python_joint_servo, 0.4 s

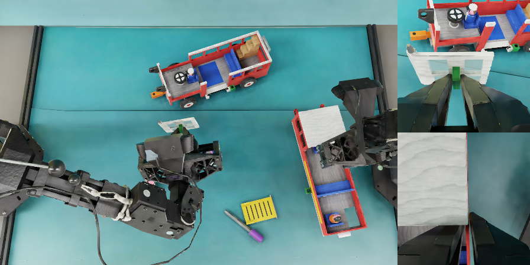R joints -5 -24 59 1 56 73, 15 -291 83, 0 0 -100, 18 -98 0, 3. L joints -16 27 8 58 87 -139, 58 50 134, 88 1 -47, 10 -98 17, 6. Camera -149 8 809, 29 1 -96, 0 -100 -1
right.servo_j([-0.085, -0.427, 1.033, 0.011, 0.971, 1.276])
right.gripper.move(0.003)
left.servo_j([-0.282, 0.477, 0.131, 1.013, 1.512, -2.426])
left.gripper.move(0.006)

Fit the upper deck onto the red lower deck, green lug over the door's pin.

right.servo_j([-0.212, -0.314, 0.842, -0.012, 1.021, 0.917])
right.gripper.move(0.000)
left.gripper.move(0.000)
